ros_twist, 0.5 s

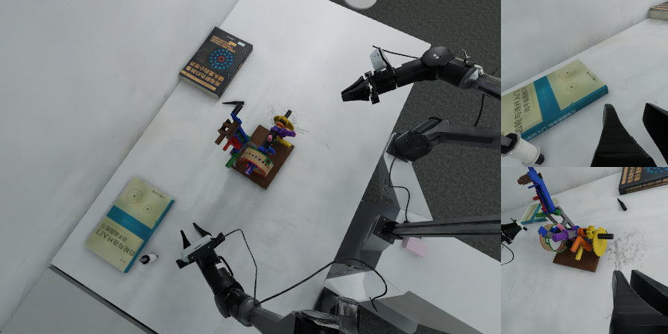R 275 -249 203, 69 51 -52, 28 -84 -46, 12. L 481 315 111, 87 -35 -34, -44 -86 -26, 34. Camera 321 237 876, 13 -22 -97, -87 -49 0

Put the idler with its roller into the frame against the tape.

right_twist: {linear: {x: 0.000, y: 0.000, z: 0.000}, angular: {x: 0.00, y: 0.00, z: 0.00}}
right_gripper: {position: 0.012}
left_twist: {linear: {x: 0.025, y: 0.188, z: 0.000}, angular: {x: -0.38, y: -0.04, z: 0.64}}
left_gripper: {position: 0.036}
